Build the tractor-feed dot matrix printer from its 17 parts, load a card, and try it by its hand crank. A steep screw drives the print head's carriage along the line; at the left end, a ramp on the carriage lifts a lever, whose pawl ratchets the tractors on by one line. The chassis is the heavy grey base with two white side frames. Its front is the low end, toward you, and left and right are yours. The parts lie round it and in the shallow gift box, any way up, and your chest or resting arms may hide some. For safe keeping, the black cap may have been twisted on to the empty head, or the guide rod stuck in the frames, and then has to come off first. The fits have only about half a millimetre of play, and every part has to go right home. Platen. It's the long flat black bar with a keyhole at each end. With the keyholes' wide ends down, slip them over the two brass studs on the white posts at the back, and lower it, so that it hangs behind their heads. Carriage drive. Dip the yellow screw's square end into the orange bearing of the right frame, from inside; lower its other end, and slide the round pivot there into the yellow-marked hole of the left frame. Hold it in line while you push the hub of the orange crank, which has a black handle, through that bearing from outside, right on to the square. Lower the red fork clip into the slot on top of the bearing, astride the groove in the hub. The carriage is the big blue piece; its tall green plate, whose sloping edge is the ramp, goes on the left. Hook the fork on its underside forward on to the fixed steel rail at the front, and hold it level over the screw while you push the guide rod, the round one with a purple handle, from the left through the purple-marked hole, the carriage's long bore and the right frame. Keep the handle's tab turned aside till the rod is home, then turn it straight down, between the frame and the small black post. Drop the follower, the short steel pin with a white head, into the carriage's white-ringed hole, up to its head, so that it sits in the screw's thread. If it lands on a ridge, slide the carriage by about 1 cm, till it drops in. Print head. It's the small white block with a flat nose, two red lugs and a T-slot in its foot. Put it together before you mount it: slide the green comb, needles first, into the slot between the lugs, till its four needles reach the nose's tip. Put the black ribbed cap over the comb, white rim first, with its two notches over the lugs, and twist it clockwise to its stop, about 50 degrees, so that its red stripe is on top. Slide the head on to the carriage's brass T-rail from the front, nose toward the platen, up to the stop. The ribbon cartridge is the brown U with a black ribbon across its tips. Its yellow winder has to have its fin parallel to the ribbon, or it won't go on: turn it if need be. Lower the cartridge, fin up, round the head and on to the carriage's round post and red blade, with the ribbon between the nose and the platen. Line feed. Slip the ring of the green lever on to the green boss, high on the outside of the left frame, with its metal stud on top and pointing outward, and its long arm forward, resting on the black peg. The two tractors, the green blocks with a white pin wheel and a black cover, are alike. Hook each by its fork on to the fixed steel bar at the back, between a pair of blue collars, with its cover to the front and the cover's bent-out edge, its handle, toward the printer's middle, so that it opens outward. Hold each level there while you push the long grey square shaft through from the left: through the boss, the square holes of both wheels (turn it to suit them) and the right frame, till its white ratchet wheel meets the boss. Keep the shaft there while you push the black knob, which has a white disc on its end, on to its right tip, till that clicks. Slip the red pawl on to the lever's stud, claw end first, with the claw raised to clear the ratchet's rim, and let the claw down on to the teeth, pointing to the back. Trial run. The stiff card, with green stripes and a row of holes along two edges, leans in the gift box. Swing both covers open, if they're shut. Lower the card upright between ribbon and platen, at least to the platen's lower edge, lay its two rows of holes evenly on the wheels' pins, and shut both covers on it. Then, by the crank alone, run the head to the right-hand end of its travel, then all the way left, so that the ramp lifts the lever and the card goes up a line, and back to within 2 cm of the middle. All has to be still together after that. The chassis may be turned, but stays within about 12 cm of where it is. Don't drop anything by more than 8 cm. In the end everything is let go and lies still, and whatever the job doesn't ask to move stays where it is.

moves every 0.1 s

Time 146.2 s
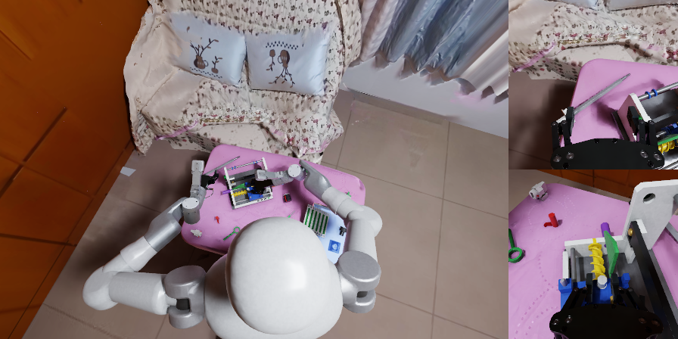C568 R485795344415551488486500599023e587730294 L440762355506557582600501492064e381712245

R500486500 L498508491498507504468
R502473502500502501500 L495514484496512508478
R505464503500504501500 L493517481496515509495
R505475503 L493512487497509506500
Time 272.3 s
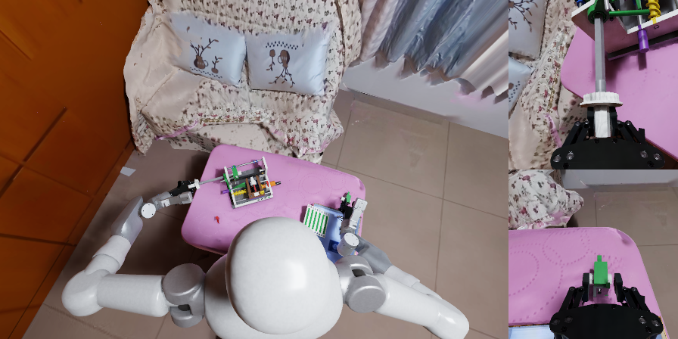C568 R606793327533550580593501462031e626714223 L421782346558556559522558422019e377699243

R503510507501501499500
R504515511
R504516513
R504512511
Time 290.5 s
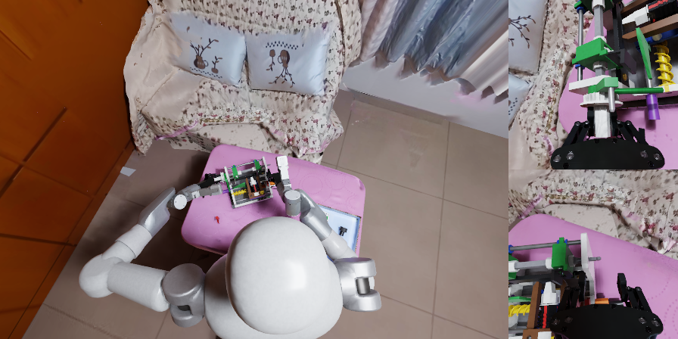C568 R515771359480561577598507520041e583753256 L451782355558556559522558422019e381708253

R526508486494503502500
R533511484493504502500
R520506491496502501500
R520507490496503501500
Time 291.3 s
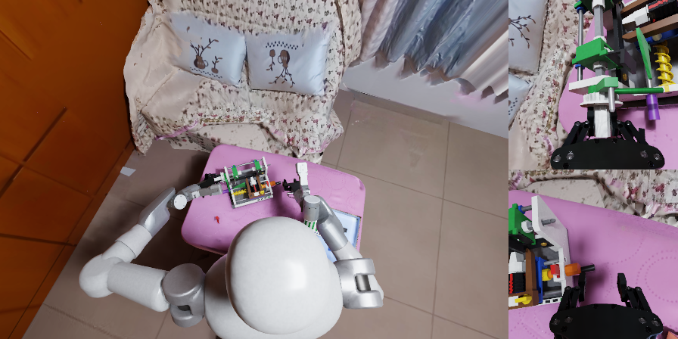C568 R535778348483572567598514510041e592751242 L451782355558556559522558422019e381708253

R525508485494503502500e518491488
R532511482493504501500e524488485
R522506490496503499500
R520505490496503500500
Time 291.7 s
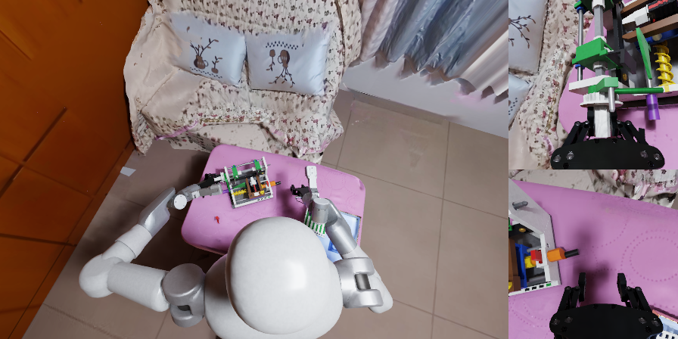C568 R544781342484577562599516505041e598748238 L451782355558556559522558422019e381708253

R524507484493504501500
R532510481492505500500e520486486
R519505489496503501500e519487494
R522505489496503499500
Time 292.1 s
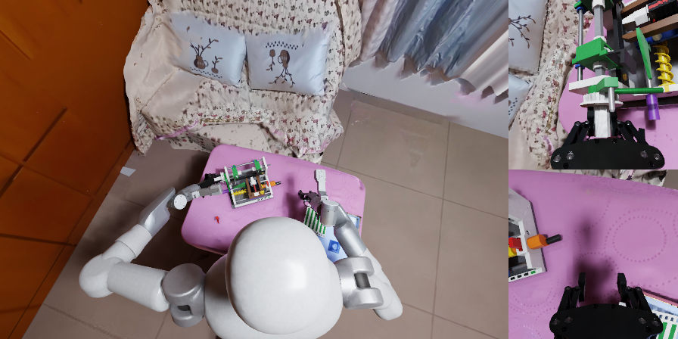C568 R553784336486582556599517499041e603744234 L451782355558556559522558422019e381708253

R524507483493504500500
R531509480492505500500
R519505488495503500500e516486494
R520505487495504499500e518484496
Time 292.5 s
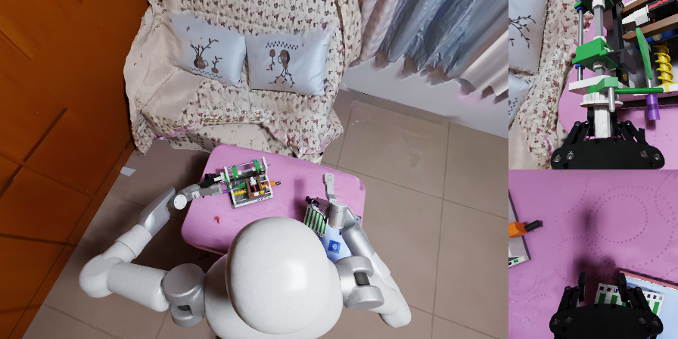C568 R562787329488587548598518492041e608740229 L451782355558556559522558422019e381708253

R525506483493505499500
R530507479492506499500
R519504488495503499500
R519504487494503499500e515483497
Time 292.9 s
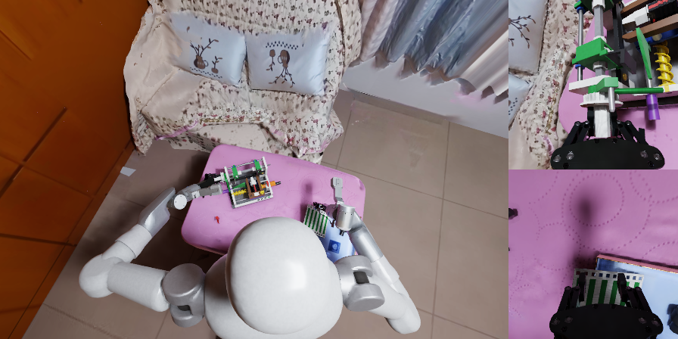C568 R570790322491591540597516485041e612735225 L451782355558556559522558422019e381708253

R525505482492505500500e519478495
R533507478491506498500
R520505486495504498500
R519504486495504498500e513482497
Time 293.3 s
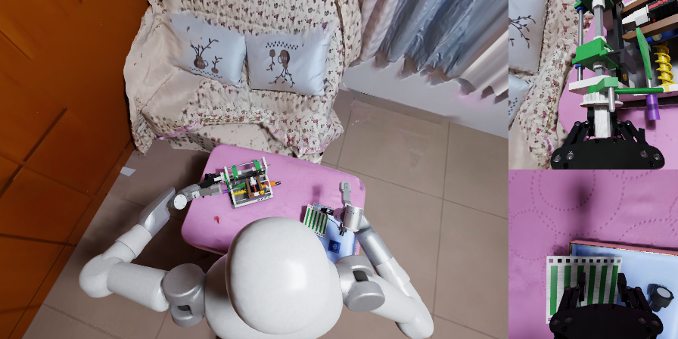C568 R579792315494595531597513478041e617729223 L451782355558556559522558422019e381708253

R523505480492505499500e517476498
R530506477490506498500
R520504486494504498500
R518503487495504498500e512480500
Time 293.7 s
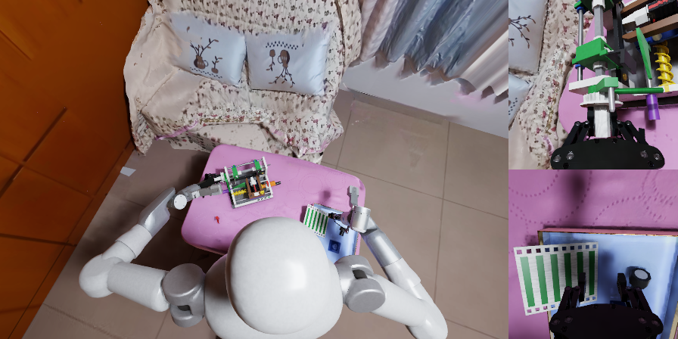C568 R588794307497598521595509469041e622721222 L451782355558556559522558422019e381708253

R519503483493505499500e514474502
R522503483493505498500
R518503486494504498500
R512502491496503499500e509481504
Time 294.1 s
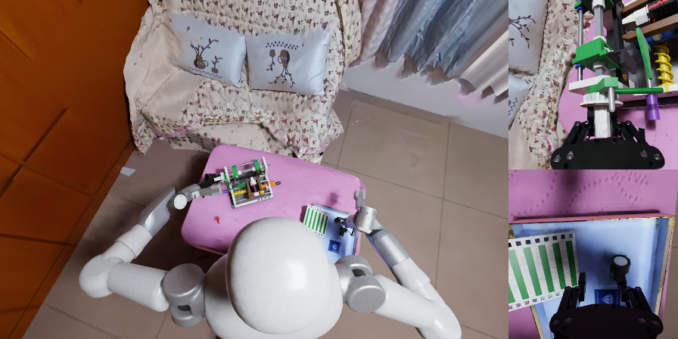C568 R594795301500599512593505464041e625714222 L451782355558556559522558422019e381708253

R510501493497502499500e511478506
R510501493497502499500
R508501494497502500500
R507501495e505487504
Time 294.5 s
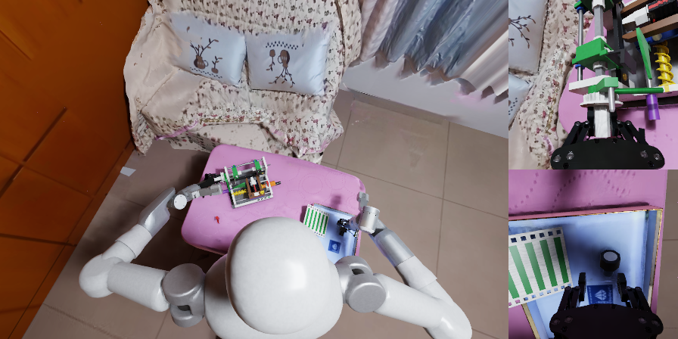C568 R597795298500600508592503461041e628708223 L451782355558556559522558422019e381708253

R507500496498502499500e506485505
R507501494497502499500
R506501496
R505500498e504490503
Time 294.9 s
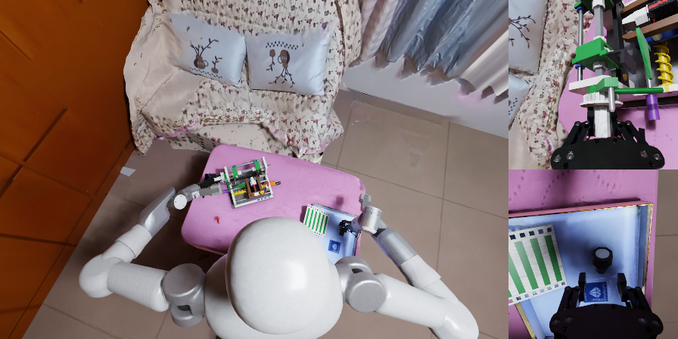C568 R599796296501600505591501460041e630705224 L451782355558556559522558422019e381708253

R502500500e504490505
hold
hold
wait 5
R500506500499501499500
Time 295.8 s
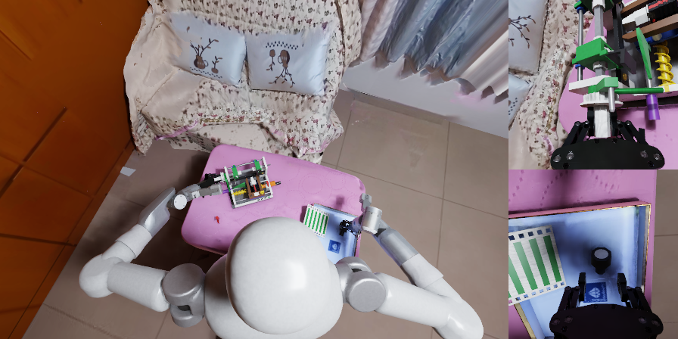C568 R600796296501600505591501459041e631702225 L451782355558556559522558422019e381708253

R500513499
R500519499
R500520500500501500500
R500516500
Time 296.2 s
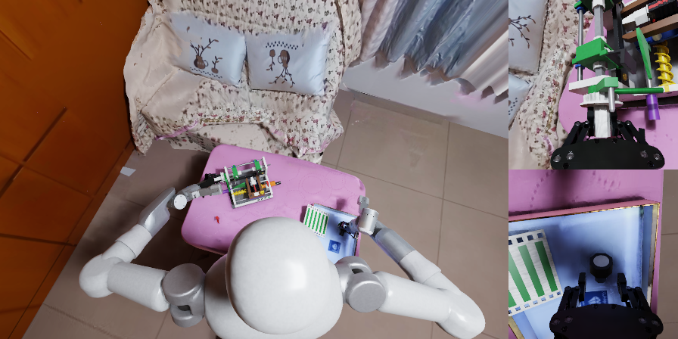C568 R600803295502600504591500458041e632702229 L451782355558556559522558422019e381708253

R501512501
R501511501
R500510502
R500508502
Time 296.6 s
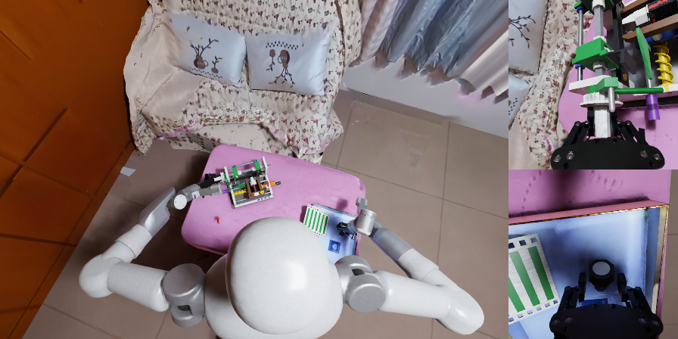C568 R600807295502600504590500457041e632703232 L451782355558556559522558422019e381708253

R500505502
R500505501
R500506501
R500507501
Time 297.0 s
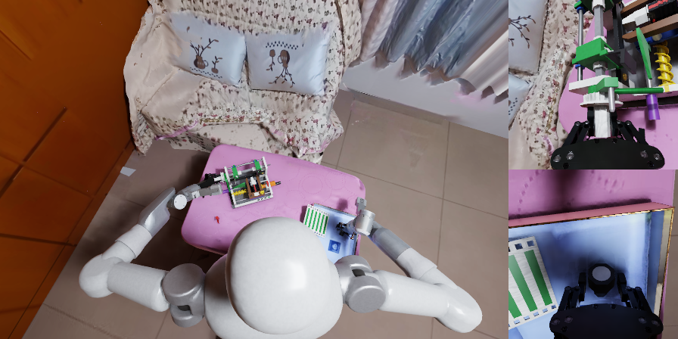C568 R600810295502600504591500458041e632704232 L451782355558556559522558422019e381708253

R500505501
R499502501
hold
R500500501500500500460
